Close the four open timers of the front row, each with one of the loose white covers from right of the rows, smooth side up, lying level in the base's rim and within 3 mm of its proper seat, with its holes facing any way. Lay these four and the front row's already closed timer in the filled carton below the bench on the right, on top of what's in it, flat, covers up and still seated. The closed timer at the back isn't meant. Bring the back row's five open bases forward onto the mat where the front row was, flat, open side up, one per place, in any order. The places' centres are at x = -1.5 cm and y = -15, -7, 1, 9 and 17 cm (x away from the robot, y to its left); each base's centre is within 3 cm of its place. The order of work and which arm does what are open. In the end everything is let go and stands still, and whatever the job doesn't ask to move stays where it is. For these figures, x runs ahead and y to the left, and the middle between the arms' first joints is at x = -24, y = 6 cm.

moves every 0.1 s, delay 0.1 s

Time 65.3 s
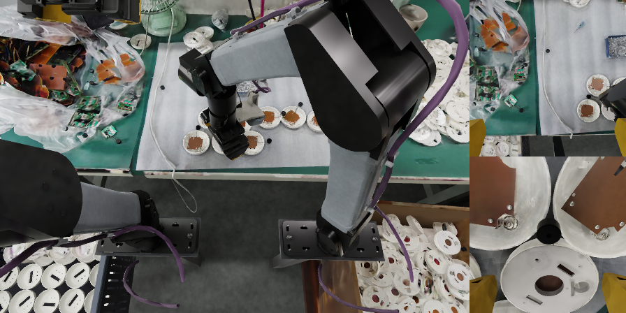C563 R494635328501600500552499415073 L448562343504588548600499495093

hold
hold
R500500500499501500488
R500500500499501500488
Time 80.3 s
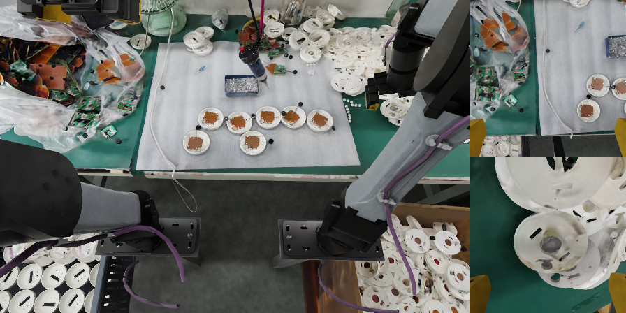C563 R604626351538592497591462487083 L448562343503588548600499495093

R504498507502497497500
R503498504501497498500
R502498503500497498500
R502497503500497498500
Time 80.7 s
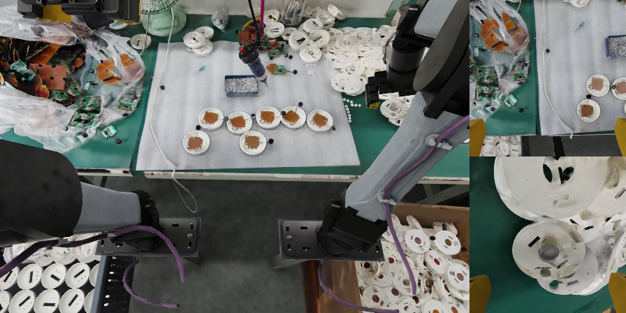C563 R604626352539592499591461487083 L448562343503588548600499495093

R502497503
R502497503
R501497502
R501497502
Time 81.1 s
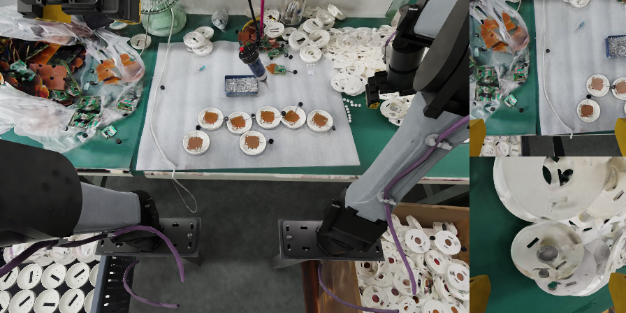C563 R605626352540592499591460488083 L448562343503588548600499495093

R500498501
R499498501
R499498501
hold
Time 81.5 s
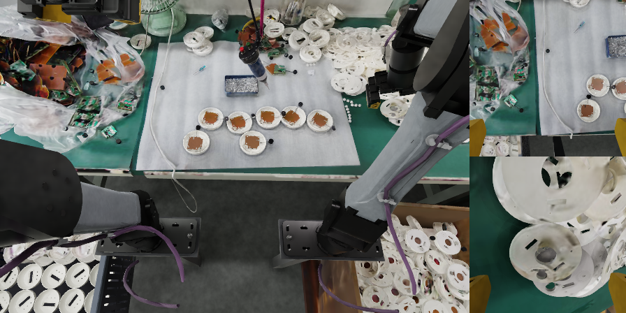C563 R605626352541591499591459489083 L448562343503588548600499495093

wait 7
R502502501
R502505501500501501500
R503508502
R504510502
R505513502499501502500
R505515502498501502500
R504514502
R504509503
